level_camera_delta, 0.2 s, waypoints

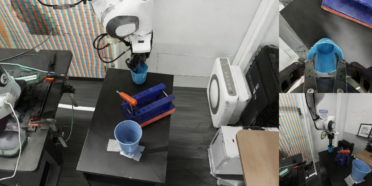R -5 742 688, -3 100 1, -66 -1 -75, 42. Camera 821, 0 80 60, 100 0 0

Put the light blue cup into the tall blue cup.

R507501499498501497513
